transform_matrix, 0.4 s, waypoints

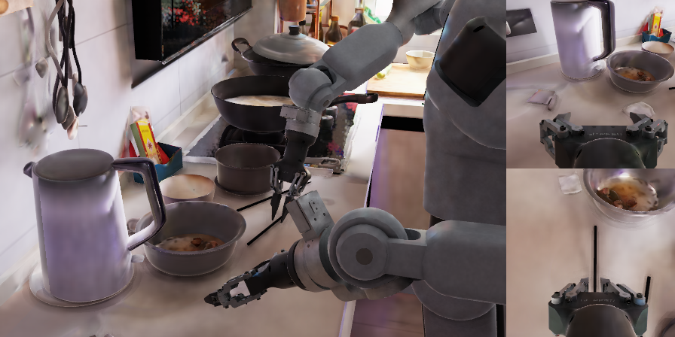R 402 -66 13, 4 50 -86, 100 -8 0, 20. L 303 335 110, 79 -22 -56, -27 -96 0, 102. Camera -86 1026 655, 41 -82 -40, -89 -45 1
right matrix: 0.069 0.997 0.040 0.402 0.861 -0.080 0.501 -0.066 0.503 0.000 -0.864 0.013; gripper: 0.020
left matrix: 0.544 -0.270 0.794 0.303 -0.150 -0.963 -0.224 0.335 0.825 0.003 -0.565 0.110; gripper: 0.102

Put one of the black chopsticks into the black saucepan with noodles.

right matrix: 0.072 0.997 0.041 0.404 0.863 -0.083 0.498 -0.066 0.500 0.000 -0.866 0.003; gripper: 0.021
